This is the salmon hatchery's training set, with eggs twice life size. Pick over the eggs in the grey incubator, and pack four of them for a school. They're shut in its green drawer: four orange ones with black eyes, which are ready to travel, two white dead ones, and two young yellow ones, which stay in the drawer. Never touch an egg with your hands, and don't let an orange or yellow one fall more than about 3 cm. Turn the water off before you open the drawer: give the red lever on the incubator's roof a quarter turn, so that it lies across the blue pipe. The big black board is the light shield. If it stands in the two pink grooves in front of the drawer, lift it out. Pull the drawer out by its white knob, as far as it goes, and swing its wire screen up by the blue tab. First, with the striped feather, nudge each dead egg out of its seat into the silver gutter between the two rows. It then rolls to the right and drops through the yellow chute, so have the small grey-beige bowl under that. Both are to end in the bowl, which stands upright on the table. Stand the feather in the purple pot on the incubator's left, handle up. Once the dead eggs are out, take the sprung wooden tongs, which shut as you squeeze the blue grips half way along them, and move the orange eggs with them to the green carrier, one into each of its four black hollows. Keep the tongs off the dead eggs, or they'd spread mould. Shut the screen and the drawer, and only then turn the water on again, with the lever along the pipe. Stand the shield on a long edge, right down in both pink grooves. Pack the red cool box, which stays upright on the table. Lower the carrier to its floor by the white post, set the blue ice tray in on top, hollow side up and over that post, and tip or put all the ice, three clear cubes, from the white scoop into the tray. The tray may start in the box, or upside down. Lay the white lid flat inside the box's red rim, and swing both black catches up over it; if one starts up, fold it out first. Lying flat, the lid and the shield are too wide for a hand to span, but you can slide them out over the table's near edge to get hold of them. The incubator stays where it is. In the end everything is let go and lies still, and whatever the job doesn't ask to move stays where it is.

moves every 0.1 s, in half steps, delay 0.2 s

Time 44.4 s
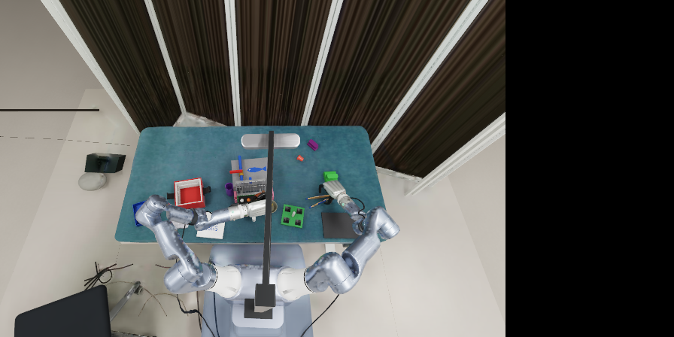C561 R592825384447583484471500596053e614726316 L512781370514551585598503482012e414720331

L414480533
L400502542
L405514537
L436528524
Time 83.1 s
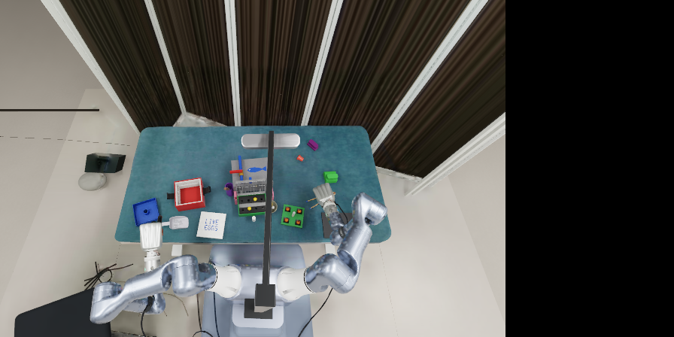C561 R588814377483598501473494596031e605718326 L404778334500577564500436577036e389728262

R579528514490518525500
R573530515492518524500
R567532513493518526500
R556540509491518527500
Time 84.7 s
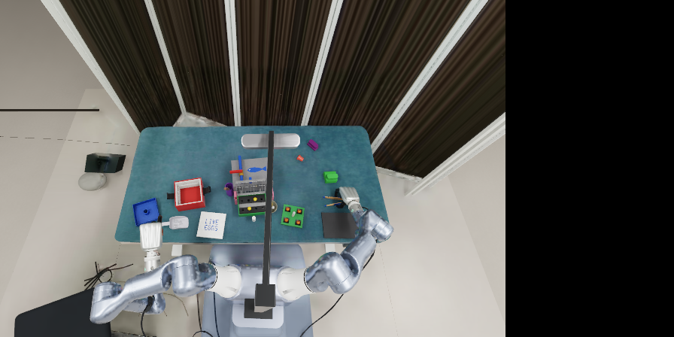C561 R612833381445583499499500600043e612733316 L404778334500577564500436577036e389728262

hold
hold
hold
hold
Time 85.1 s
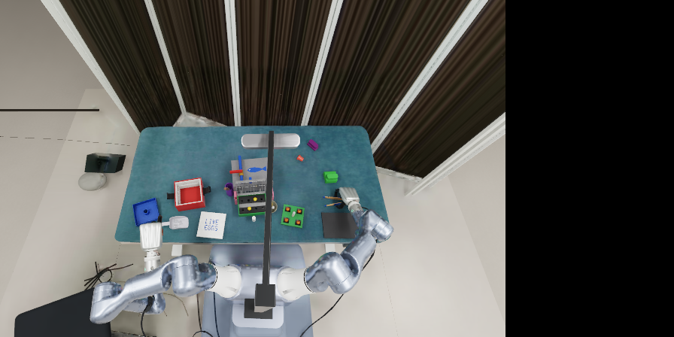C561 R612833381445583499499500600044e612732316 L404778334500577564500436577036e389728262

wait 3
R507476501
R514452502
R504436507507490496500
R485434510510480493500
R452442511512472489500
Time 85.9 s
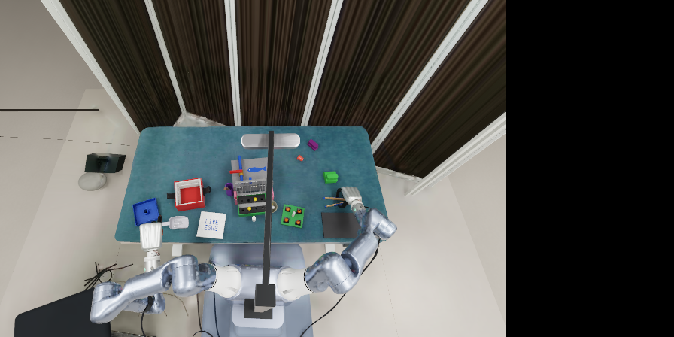C561 R613826381445584499496499600044e613727317 L404778334500577564500436577036e389728262

R429444516515468486500
R405452517514466488496
R399454518512466489500
R394458516514466488493
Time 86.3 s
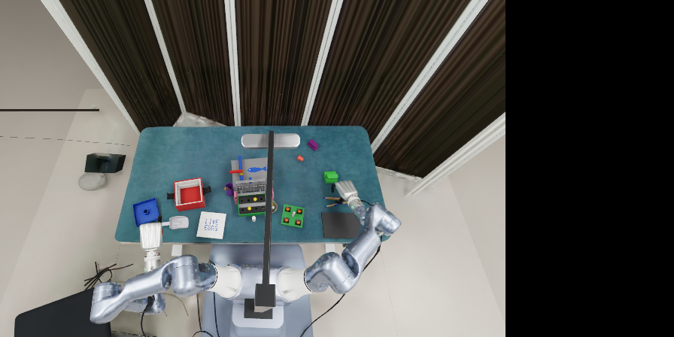C561 R601816383455589495474492596044e612719319 L404778334500577564500436577036e389728262

R392458517515464490494
R389460516513464491490
R390458518514466488493
R387460517514466488491e472474519
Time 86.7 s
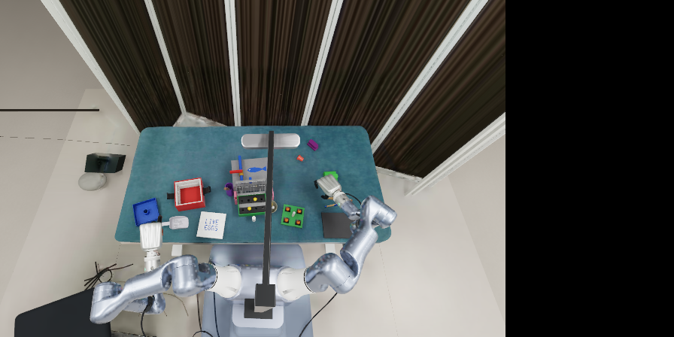C561 R580808386464593494450487586035e607714324 L404778334500577564500436577036e389728262

R386460518514466488494e470476520
R387460517514466488490
R387460515514464488493
R387460515514464488491
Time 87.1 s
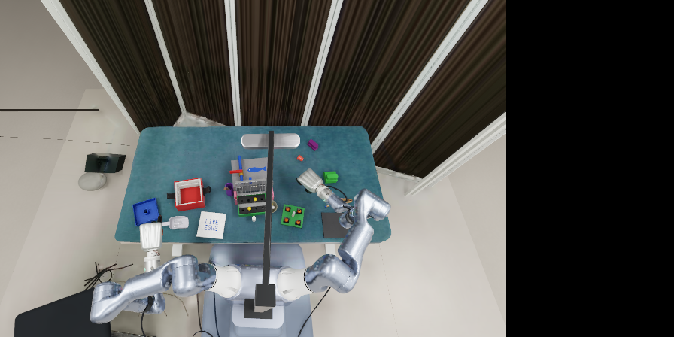C561 R558801389475597496430484570021e600709329 L404778334500577564500436577036e389728262

R387462517513464486494
R387464515513464486495
R389464516515466486500
R394466516516466487495
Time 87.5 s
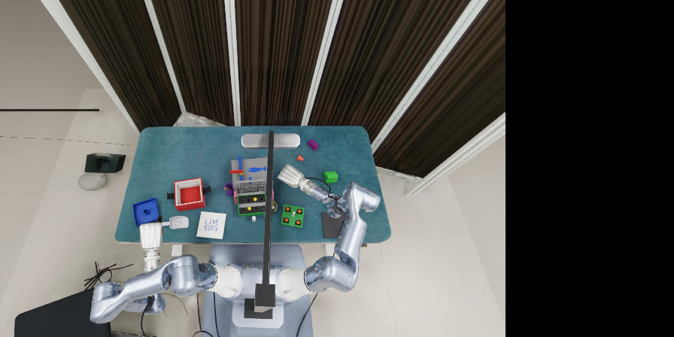C561 R536794392484599500414486549007e590704333 L404778334500577564500436577036e389728262

R395468515514466488500
R398474516515466486500
R397476514515466486500
R404488515516466487500
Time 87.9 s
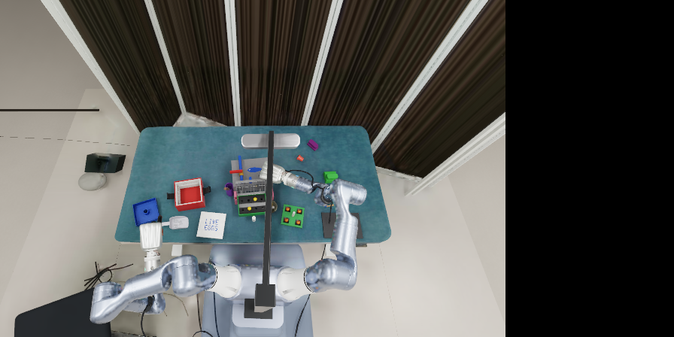C561 R516788395493599507404491526000e578702336 L404778334500577564500436577036e389728262

R414500517518464486500
R442524514514472488500
R462538513512478492500
R485550510504490495500
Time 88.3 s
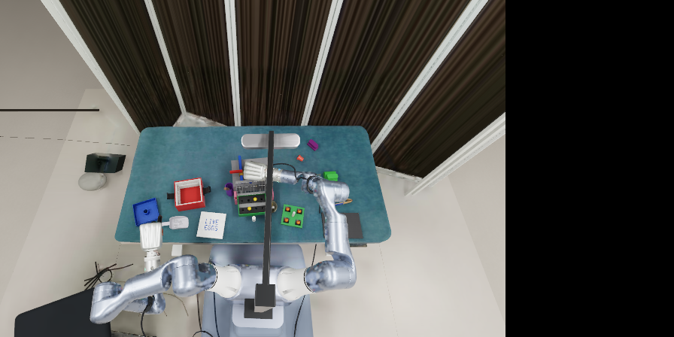C561 R499788398498599516400498503000e567706339 L404778334500577564500436577036e389728262

R494548510
R500530504
R499510498
hold
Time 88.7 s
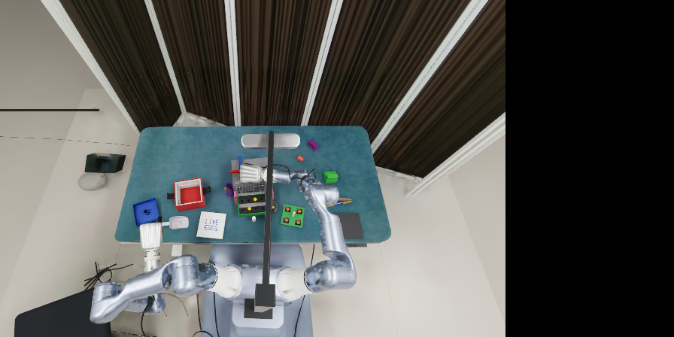C561 R498796400500598518400500499000e563714340 L404778334500577564500436577036e389728262

hold
R502488472
R503476445
R505476426
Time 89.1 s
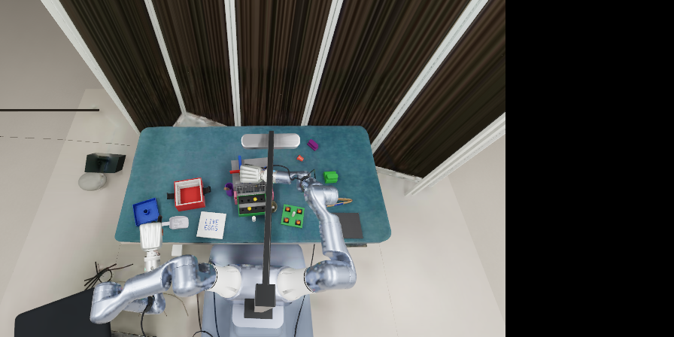C561 R498796398500598519400500499000e564712339 L404778334500577564500436577036e389728262

R506478423
R505490421
R504498419
R506514420
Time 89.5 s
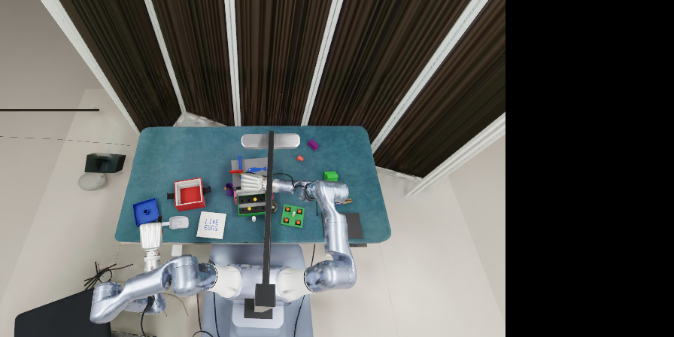C561 R499792384500598520400500498000e569704338 L404778334500577564500436577036e389728262

R508526424
R507540431
R502548434
R501552445
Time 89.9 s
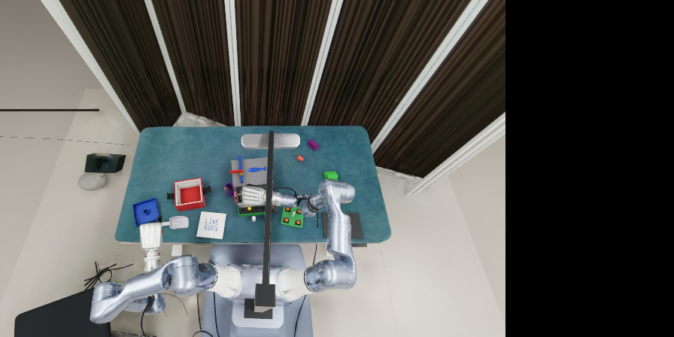C561 R501797370500598520400501498000e573705338 L404778334500577564500436577036e389728262

R501550457
R502540474
R501532484
R500516496
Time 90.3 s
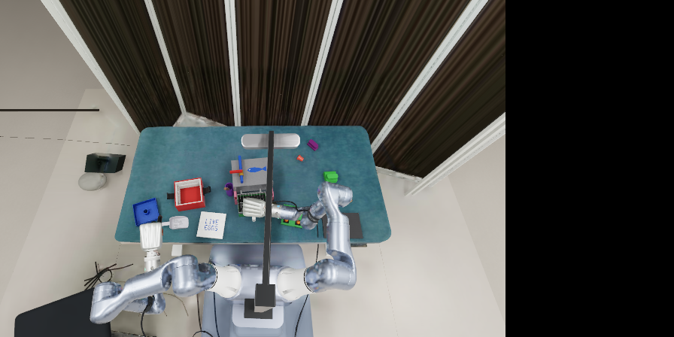C561 R501806361500598518400500498000e574713339 L404778334500577564500436577036e389728262

R502506499
hold
hold
R503492480504500498500
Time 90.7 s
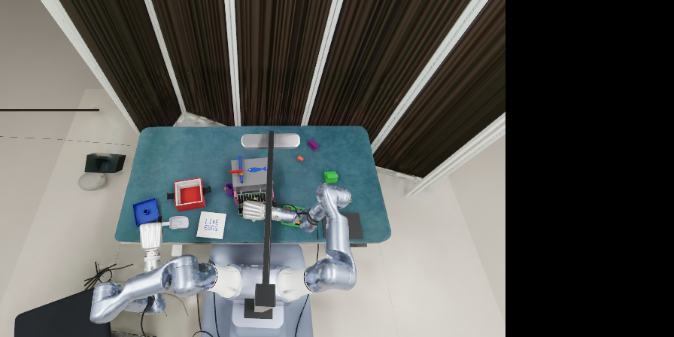C561 R501808360499598518400499499000e574716339 L404778334500577564500436577036e389728262

R505480461506500499500
R504496442516500501500
R507518438530502502500
R506550436524502503500
R500560453520502503500
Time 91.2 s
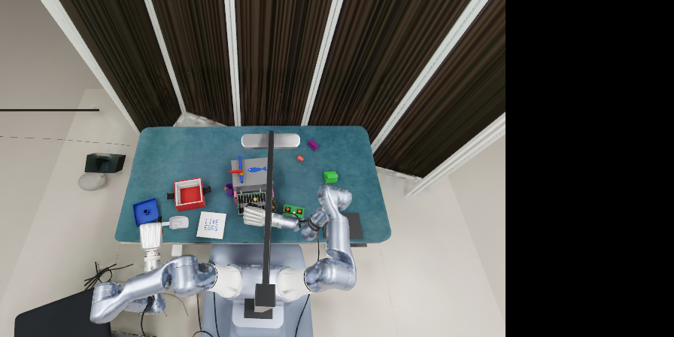C561 R503807352501594535400502498000e575722338 L404778334500577564500436577036e389728262

R499554485512500501500
R496548502
R496524531
R497510542
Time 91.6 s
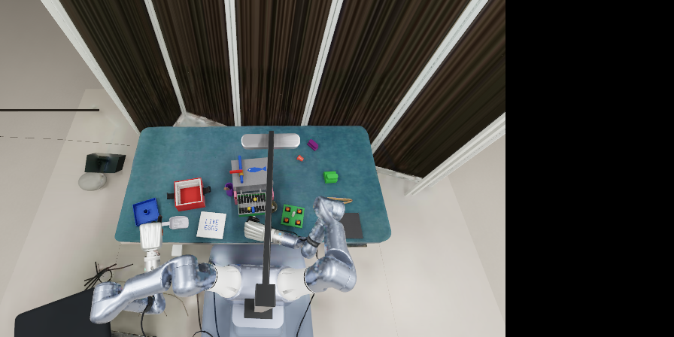C561 R503818347499591542400500498000e574737336 L404778334500577564500436577036e389728262

R493498562
R492496576
R492494585
R492494585
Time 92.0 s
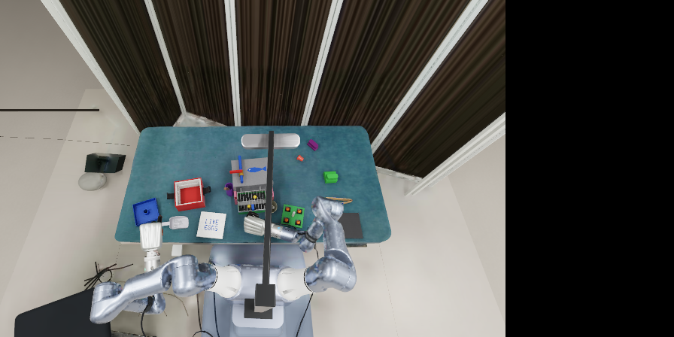C561 R502820357499591540400500498000e573736336 L404778334500577564500436577036e389728262

R492494585
R492492585
R491492583
R492494581
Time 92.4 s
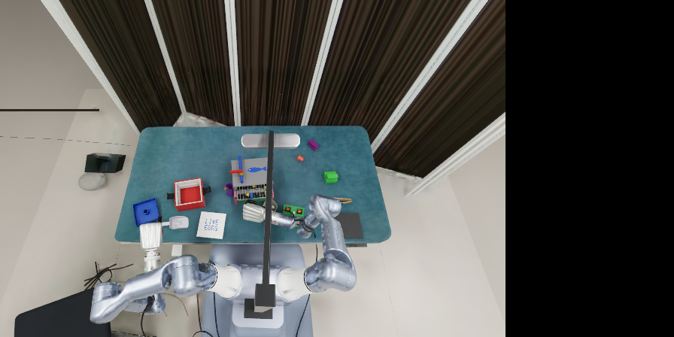C561 R500820372499591540400500498000e570734337 L404778334500577564500436577036e389728262

R494494550
R497494521
R496498502
R496498502
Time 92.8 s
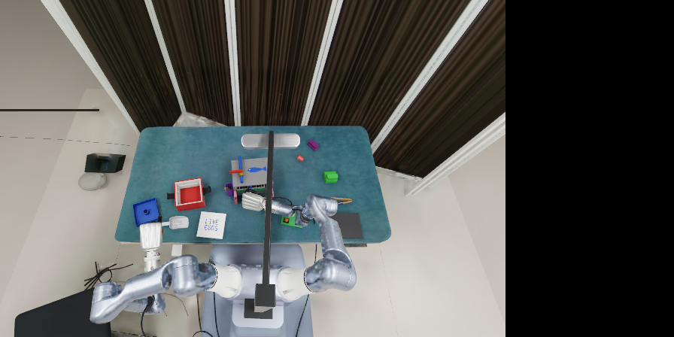C561 R500819382500591542400500498000e568734337 L404778334500577564500436577036e389728262

R496498502
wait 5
R498498505
R498498510
R500498513
R498500514
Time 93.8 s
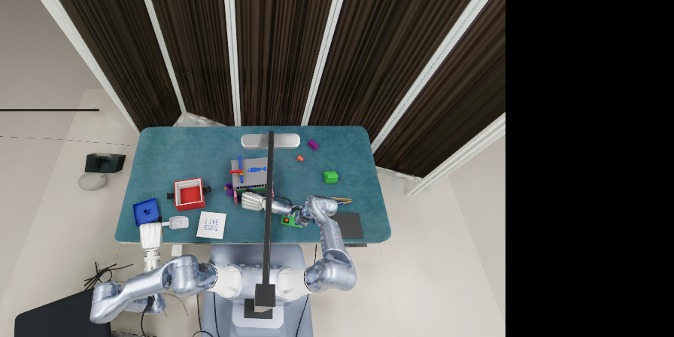C561 R499819383500591542400500498000e567734337 L404778334500577564500436577036e389728262

R498500514
R500500500
R500500500
hold
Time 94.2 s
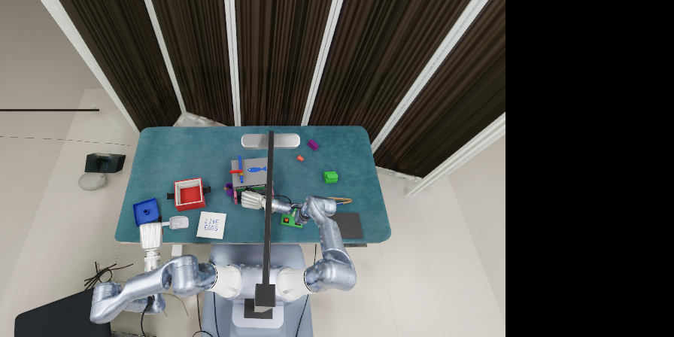C561 R499820384499590543400501497000e566735337 L404778334500577564500436577036e389728262

hold
hold
R503492483
R505484466
R499466471492510511500
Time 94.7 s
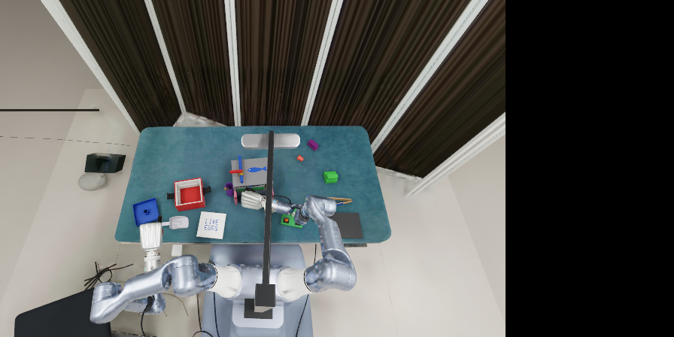C561 R499819383500590543400501498000e567734337 L404778334500577564500436577036e389728262

R495450489488520520500
R492440506488526524514
R493442508488528524510
R490444512487530522523
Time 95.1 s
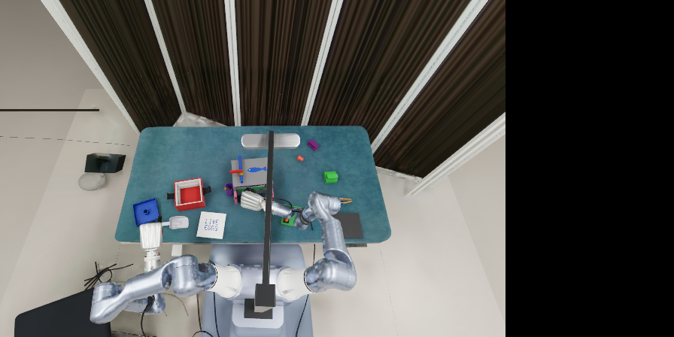C561 R498810380495592538401491509001e570730338 L404778334500577564500436577036e389728262

R488446513485530523519
R484448517483528524530
R481448521485528523523
R479452524483528520533
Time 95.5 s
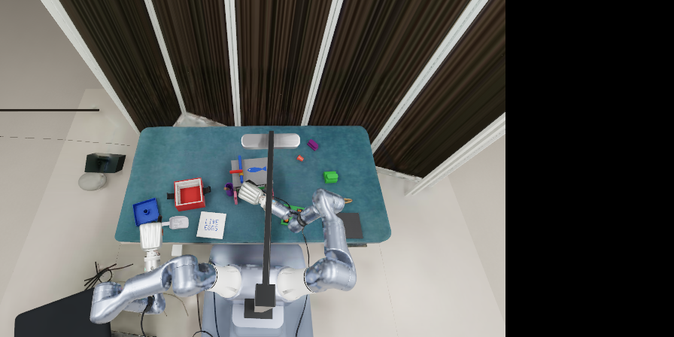C561 R496800384487594531408477532030e571727339 L404778334500577564500436577036e389728262

R474456524480528519525
R471462526480528514534
R466468526480528513525
R465476524480528513532
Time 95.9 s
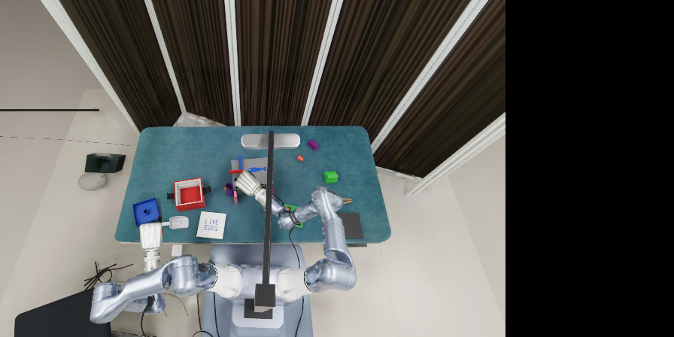C561 R492792390481596522421472554069e568724339 L404778334500577564500436577036e389728262

R466482526479530511523
R467492524478530509512
R467494524480530510500
R473508518481530512500
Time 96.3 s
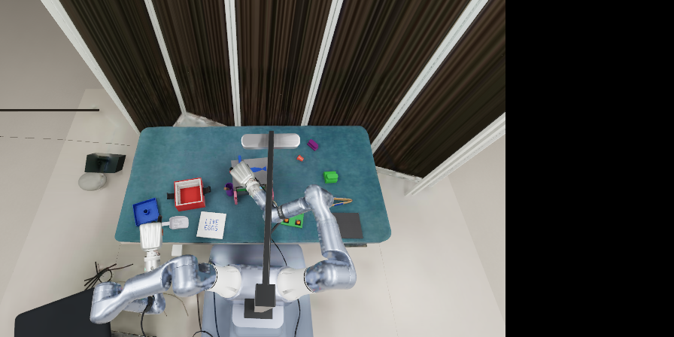C561 R486788396478597512437477574098e559721339 L404778334500577564500436577036e389728262

R478518514481532512500
R488534506488520506500
R492544502497506504500
R502542486
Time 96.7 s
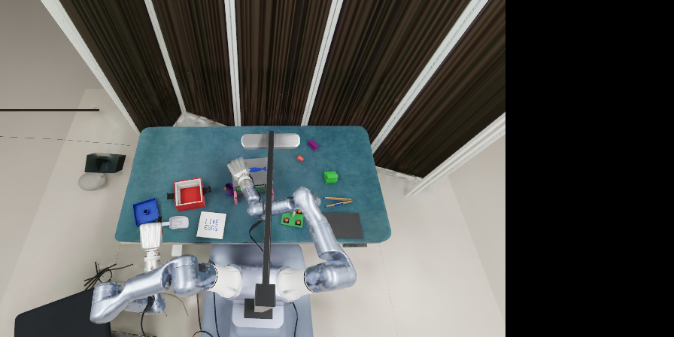C561 R482791399473596505454482587098e550723337 L404778334500577564500436577036e389728262

R507532474
R508514462
R508508453
R514506452
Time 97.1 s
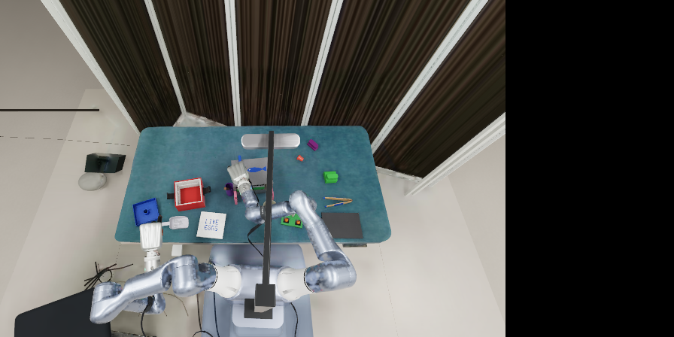C561 R482797395472596506454482587098e548727337 L404778334500577564500436577037e389728262

R522504455
R532504461
R540502468
R542502481
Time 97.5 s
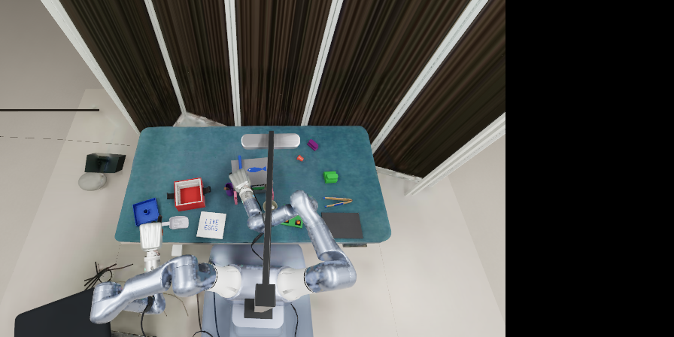C561 R486797386472596505454482587098e550728337 L404778334500577564500436577037e389728262

R539500489
R525500496
R512500501e514506502
R496494500e502506499
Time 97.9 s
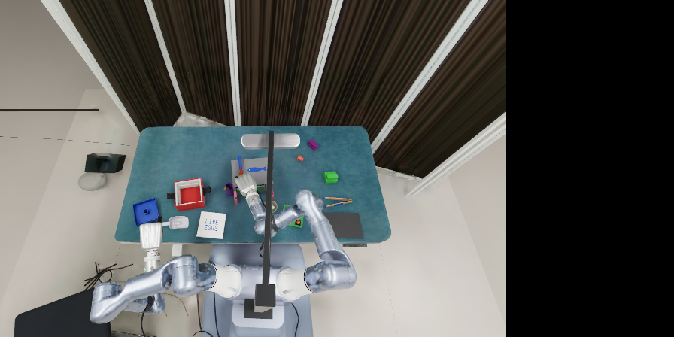C561 R492798383472596505454482587098e554727338 L404778334500577564500436577037e389728262

R486490498
R487492497
R495496498
hold
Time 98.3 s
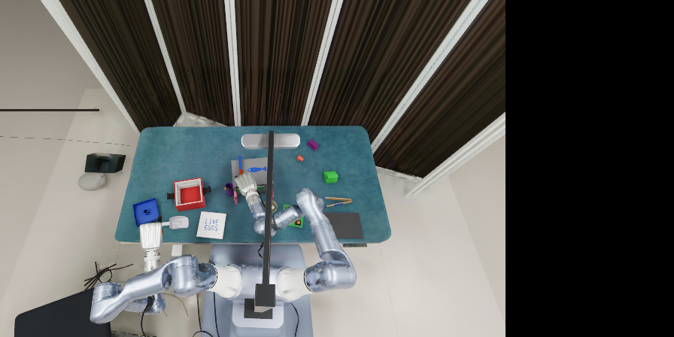C561 R490796383472596505454482587098e554727338 L404778334500577564500436577037e389728262

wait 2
R497480499
R493460499
R518456495499506498500
R548464489498510496500
